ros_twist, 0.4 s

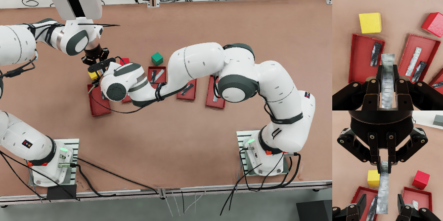R 338 246 189, 64 31 -70, 42 -91 -2, 57. L 406 276 186, 0 0 -100, 42 -91 0, 19. Camera -308 -25 1214, 40 -2 -92, -5 -100 0

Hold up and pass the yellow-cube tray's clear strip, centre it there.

right_twist: {linear: {x: 0.001, y: 0.000, z: 0.000}, angular: {x: 0.00, y: 0.00, z: 0.00}}
right_gripper: {position: 0.058}
left_twist: {linear: {x: 0.000, y: 0.000, z: 0.000}, angular: {x: 0.00, y: 0.00, z: 0.00}}
left_gripper: {position: 0.000}
